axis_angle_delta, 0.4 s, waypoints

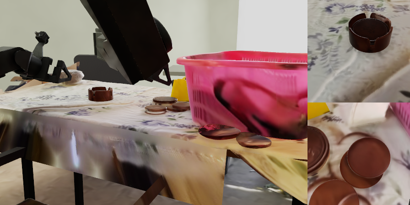R 569 -64 101, 68 -29 -67, -39 -92 0, 81. L 438 227 107, 92 1 -40, 1 -100 -1, 100. Camera -320 -555 250, 85 49 -21, 50 -87 0

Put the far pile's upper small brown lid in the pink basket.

right position: 3.5 -3.2 -4.6; rotation: -0.31 -0.49 -0.82 3.9; gripper: 8.1
left gripper: 9.9
